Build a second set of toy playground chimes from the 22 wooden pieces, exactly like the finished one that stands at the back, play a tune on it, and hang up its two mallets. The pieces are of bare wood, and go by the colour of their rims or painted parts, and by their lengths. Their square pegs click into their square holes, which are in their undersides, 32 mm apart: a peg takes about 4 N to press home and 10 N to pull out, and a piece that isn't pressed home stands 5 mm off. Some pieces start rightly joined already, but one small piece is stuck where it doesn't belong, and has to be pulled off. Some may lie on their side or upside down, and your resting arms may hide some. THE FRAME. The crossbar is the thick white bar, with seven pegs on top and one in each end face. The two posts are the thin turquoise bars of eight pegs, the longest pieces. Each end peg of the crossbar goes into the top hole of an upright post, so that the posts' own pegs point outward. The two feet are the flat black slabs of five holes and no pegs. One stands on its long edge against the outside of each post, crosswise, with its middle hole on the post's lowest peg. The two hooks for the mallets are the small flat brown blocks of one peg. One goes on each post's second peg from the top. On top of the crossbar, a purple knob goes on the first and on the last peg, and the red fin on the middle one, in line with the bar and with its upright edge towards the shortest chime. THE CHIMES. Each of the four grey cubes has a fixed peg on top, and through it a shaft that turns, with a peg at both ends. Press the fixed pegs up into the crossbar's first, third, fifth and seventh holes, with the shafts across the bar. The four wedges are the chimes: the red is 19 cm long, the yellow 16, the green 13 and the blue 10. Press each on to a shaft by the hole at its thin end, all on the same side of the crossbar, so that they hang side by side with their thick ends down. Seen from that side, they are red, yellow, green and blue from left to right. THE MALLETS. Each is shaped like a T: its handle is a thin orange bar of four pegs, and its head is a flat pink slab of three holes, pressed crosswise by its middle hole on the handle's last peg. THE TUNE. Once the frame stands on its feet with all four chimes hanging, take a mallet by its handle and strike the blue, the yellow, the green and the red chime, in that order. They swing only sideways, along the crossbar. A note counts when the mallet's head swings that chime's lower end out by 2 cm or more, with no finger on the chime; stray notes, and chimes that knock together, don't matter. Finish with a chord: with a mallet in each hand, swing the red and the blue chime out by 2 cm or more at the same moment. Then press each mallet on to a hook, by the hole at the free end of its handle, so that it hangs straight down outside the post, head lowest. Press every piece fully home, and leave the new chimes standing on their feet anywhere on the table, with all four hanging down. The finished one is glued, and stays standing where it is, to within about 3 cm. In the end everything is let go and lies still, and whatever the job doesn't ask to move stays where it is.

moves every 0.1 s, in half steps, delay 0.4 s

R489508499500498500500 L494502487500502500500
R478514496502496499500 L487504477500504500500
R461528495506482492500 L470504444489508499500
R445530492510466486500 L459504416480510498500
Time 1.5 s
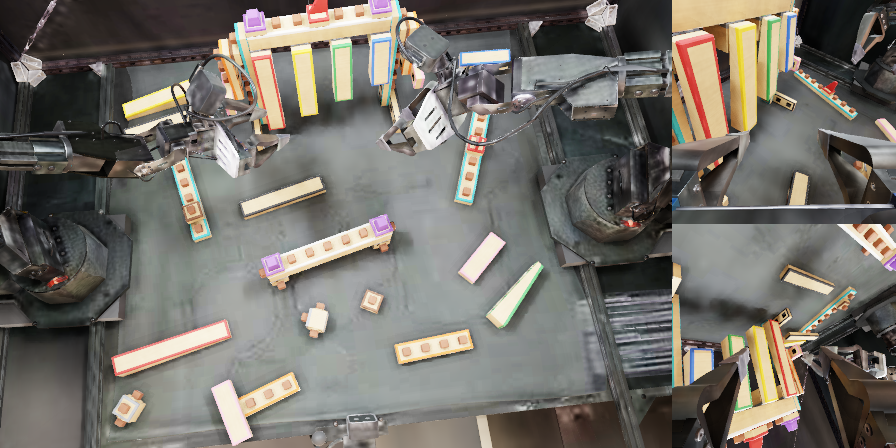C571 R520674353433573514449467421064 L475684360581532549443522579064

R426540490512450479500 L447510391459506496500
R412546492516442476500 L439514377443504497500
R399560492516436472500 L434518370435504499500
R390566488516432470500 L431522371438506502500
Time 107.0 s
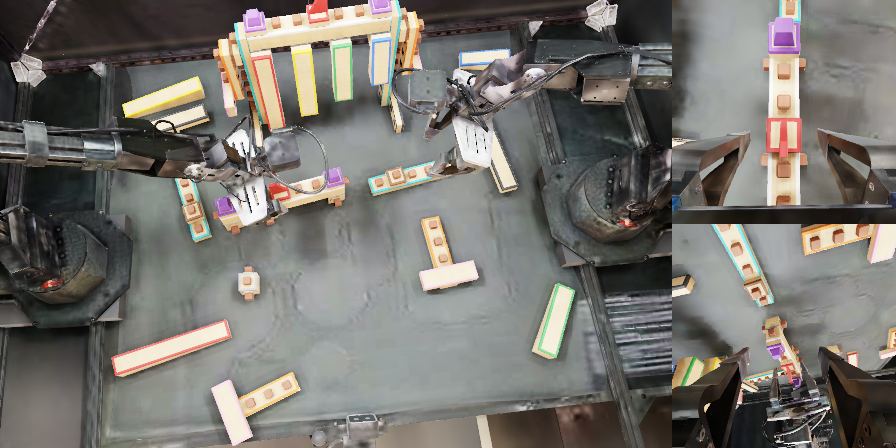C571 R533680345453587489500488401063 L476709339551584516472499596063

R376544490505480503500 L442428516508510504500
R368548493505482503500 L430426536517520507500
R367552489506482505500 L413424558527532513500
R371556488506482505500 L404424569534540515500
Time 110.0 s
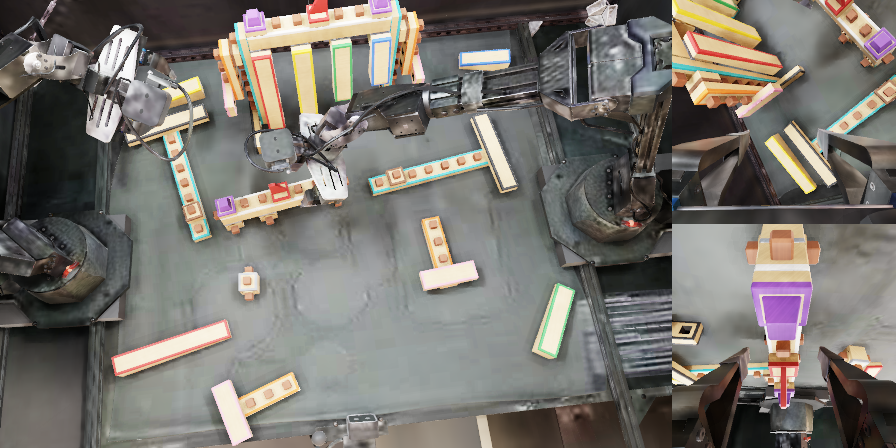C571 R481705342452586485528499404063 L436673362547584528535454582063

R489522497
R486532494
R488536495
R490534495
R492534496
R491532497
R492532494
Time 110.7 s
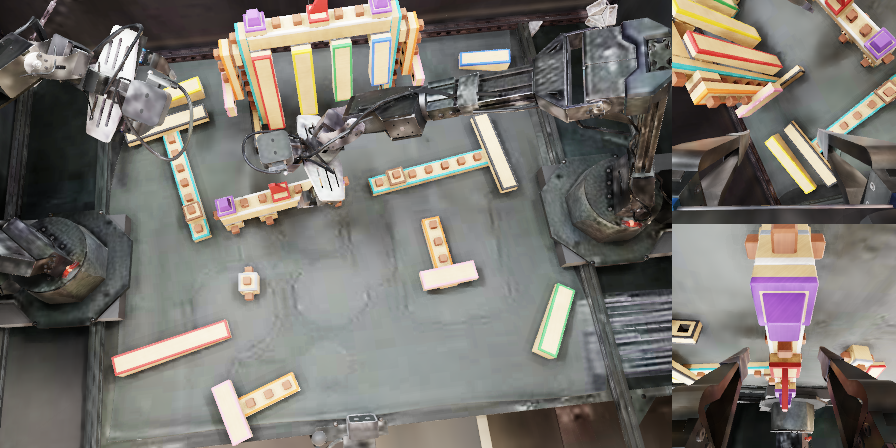C571 R479706342451586485528499404063 L436673362547584528535454582063

R494528495
R497524497499498496488
R499520498499498496488
R502518499499500496493
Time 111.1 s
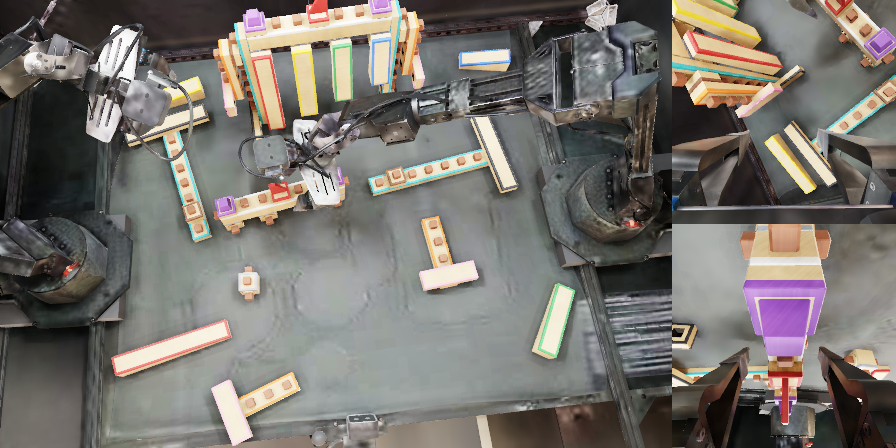C571 R477709342451586485528499404063 L436673362547584528535454582063

R503518501
R502518499
R501512502
R503508501499500498488
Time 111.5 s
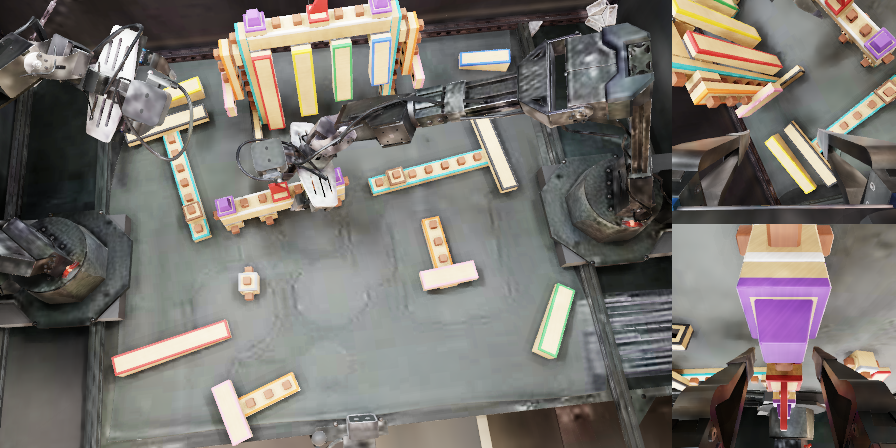C571 R477710341451585484528499404052 L436673362547584528535454582063

R500502500500500500488
R501502502500500500493
hold
hold
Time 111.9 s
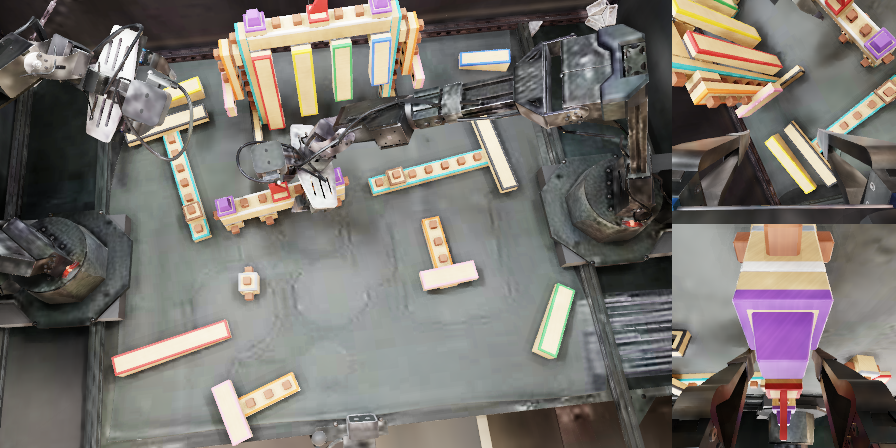C571 R477712341452586484529498404049 L436673362547584528535454582063

hold
R500500500500500500460
R500500500500500500460
R500502500500500500469
R500500500500500500469
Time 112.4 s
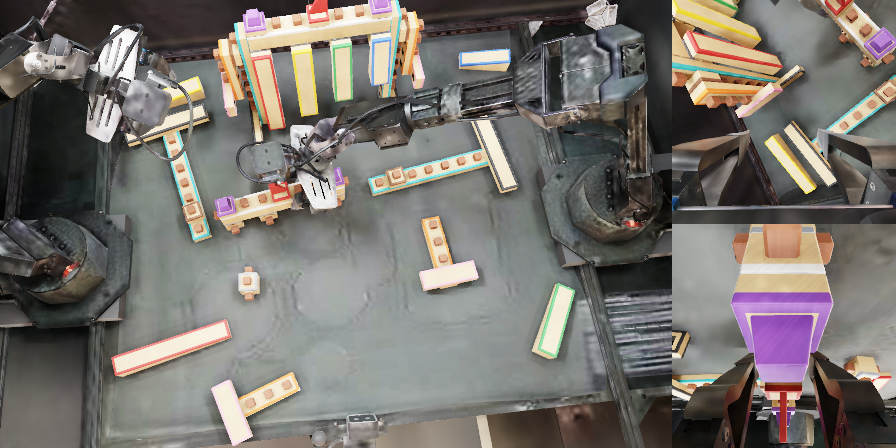C571 R477712341452586484529498404040 L436673362547584528535454582063

R500500500500500500469
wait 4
R500488500
R501474502
R496452493500502500490
R487426485501506502490
R469416455501508504490
R450410426502508508490
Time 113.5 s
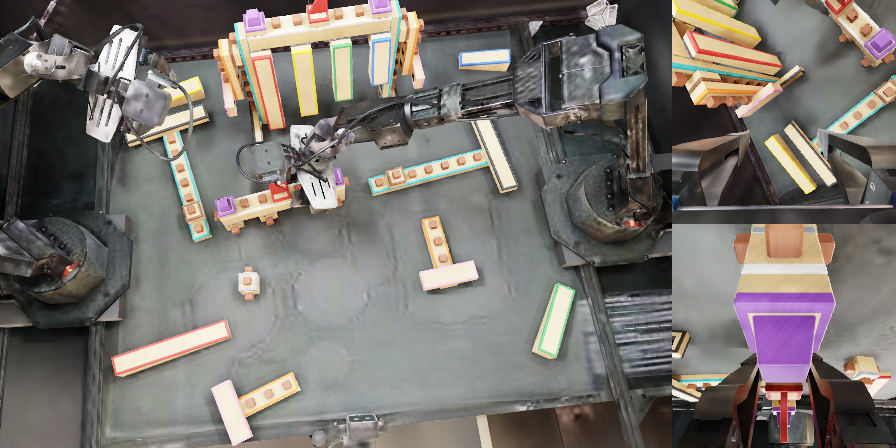C571 R477712341452586484529498404032 L436673362547584528535454582063

R438424394502508508490
R431444379502508508490
R431472377502508506490
R432486383501510504490
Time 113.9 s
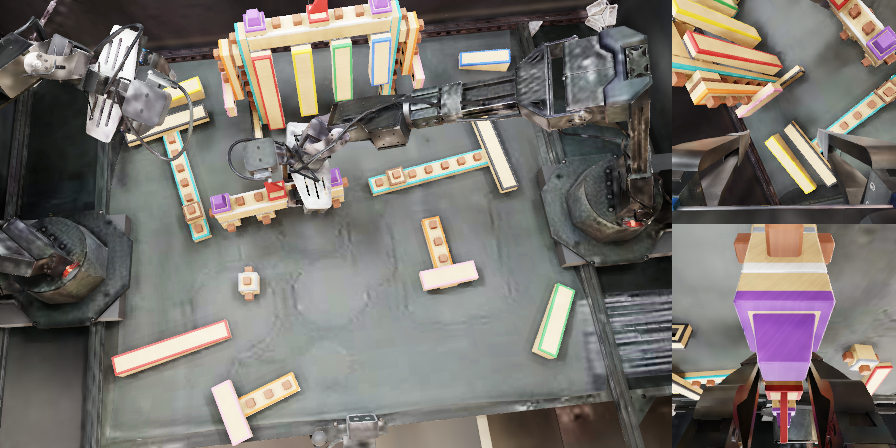C571 R475706338454588486523497403032 L436673362547584528535454582063

R438500402501510504490
R446512414501510504490
R462526445502508506490
R476536470502506506490
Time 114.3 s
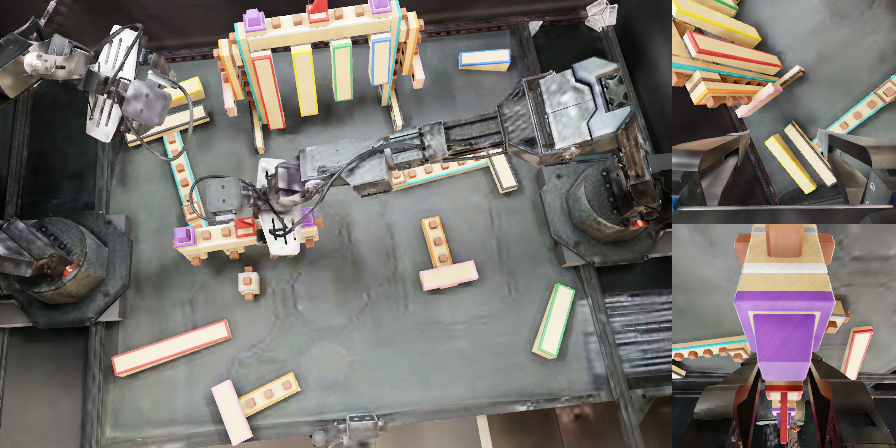C571 R464700318452587490516497401032 L436673362547584528535454582063

R484518488502504506490
R486496496
R489482499
R492482496
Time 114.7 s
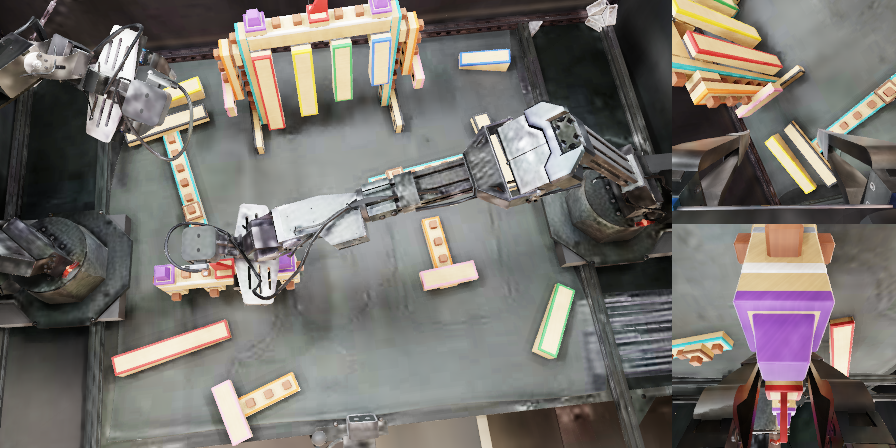C571 R457706304452587493511498401032 L436673362547584528535454582063

R493482498
R493482498
R493482498
R494482495
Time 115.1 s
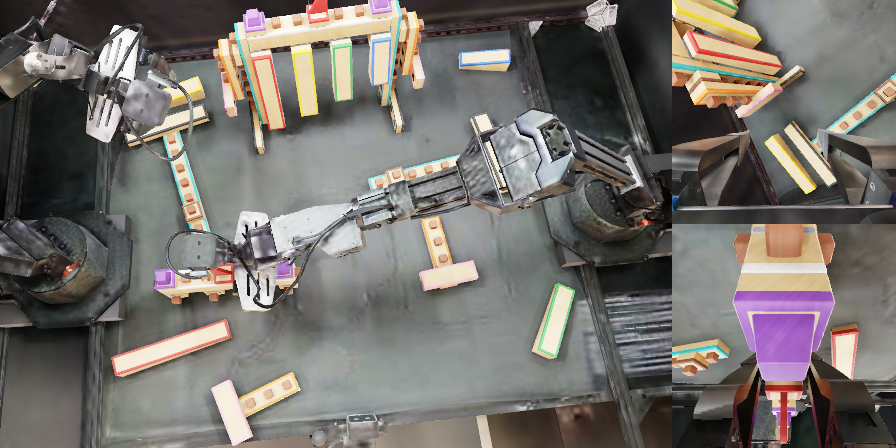C571 R456709304451587494510498400032 L436673362547584528535454582063

R497488497
R499490496
R499490496
R499490498
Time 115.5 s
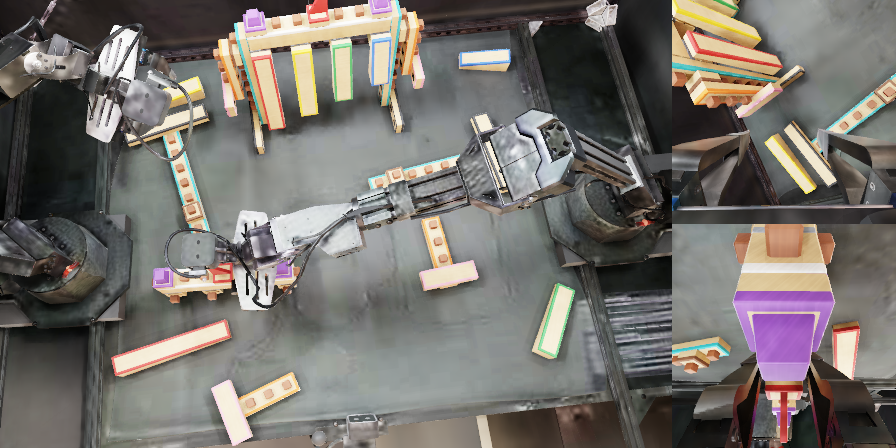C571 R455709304451587494509499400032 L436673362547584528535454582063

R500490500
R499492503
R498492501
R498492501
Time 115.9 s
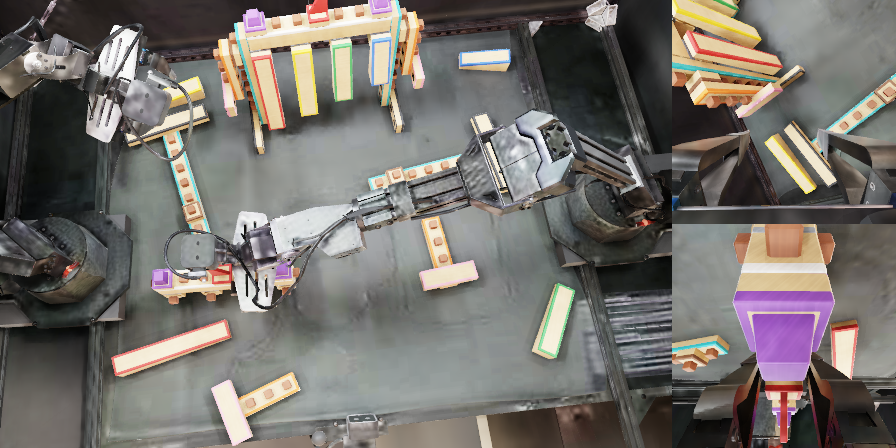C571 R455709304450587494509499400032 L436673362547584528535454582063

R497492503
R500494500
R500494500
hold
R501504502
R501504502
hold
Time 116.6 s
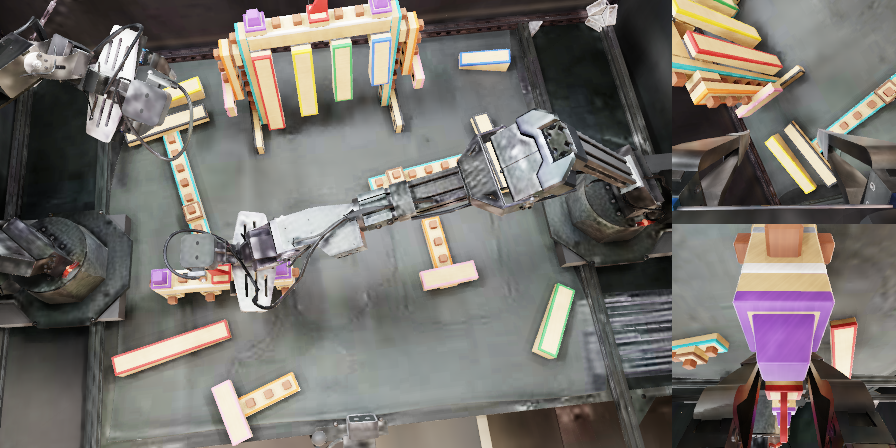C571 R455708303450586494509498400032 L436673362547584528535454582063

hold
R501504504
R501510504499502498490
R499512504
R499514504
R502516506
R502516506
R501514504
R501514504
R502516506
R503514503
R504516501
R503516503
R503514501
R503516501
R503516503
R503514501
R503514501
R503516503
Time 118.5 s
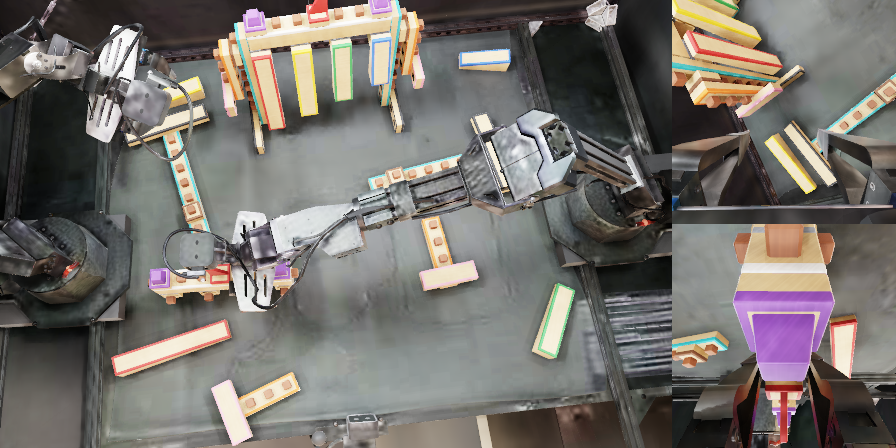C571 R455708303449586494509498400032 L436673362547584528535454582063

R503514501
R503514503
R501510504
R503510501
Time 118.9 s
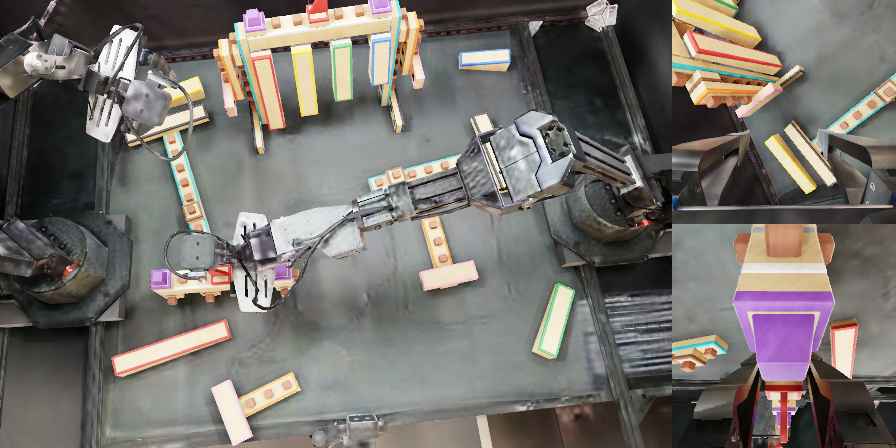C571 R455709303449586494509498400032 L436673362547584528535454582063

R503508501
R501506504
R503506501
R500504500
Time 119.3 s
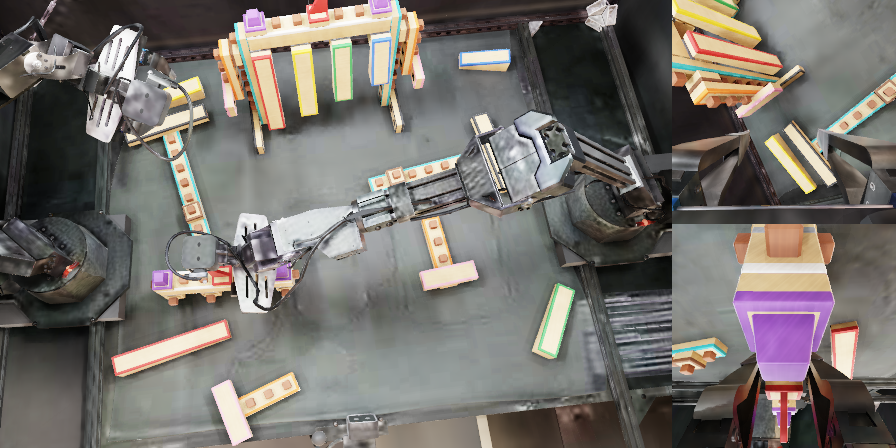C571 R455710303449586494509498400032 L436673362547584528535454582063

hold
hold
hold
hold
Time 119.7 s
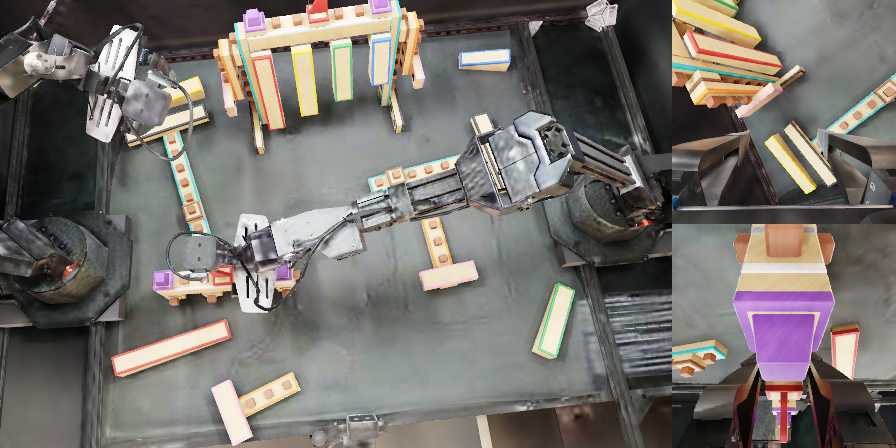C571 R455711303450586494509498400032 L436673362547584528535454582063

R504514501499500498490
R507526502501500496490
R507528502
R511532503502500493490
R514534504501500491490
R515536502501500491490
R516542505501500491490
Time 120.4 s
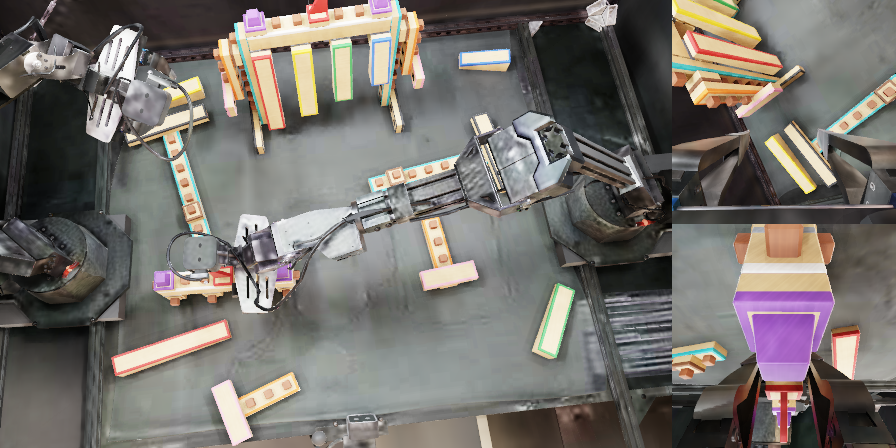C571 R455712303450586494509498400032 L436673362547584528535454582063

R519546507503500489490
R519546507503500489490
R521552506503500489490
R521550506503504489490
R521550508503508489490
R521550506502500487490
R520550504502490487490
R520550504500494487490
R518548505503502489490
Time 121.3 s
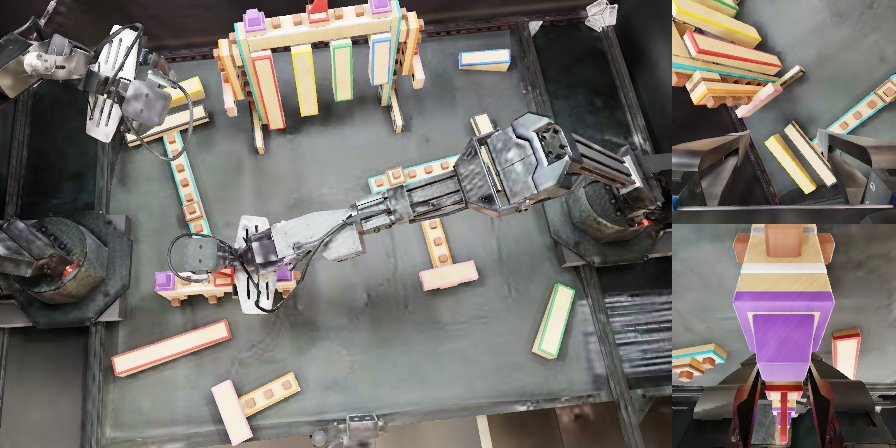C571 R455712303450586495508499400032 L436673362547584528535454582063

R520548504503502489490
R520548504503502489490
R520548504501502489490
R521550506500502487490
